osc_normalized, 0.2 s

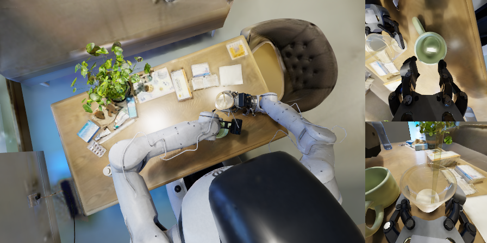R 383 -212 64, 42 90 -11, 91 -43 0, 92. L 267 -119 131, -4 -30 -95, -87 49 -11, 50. Camera 247 65 1136, 10 -4 -99, -37 -93 0

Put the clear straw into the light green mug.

[0.000, 0.000, 0.000, 0.000, 0.000, 0.000, -0.46, 0.098, -0.037, 0.040, -0.136, 0.061, 0.183, 0.17]
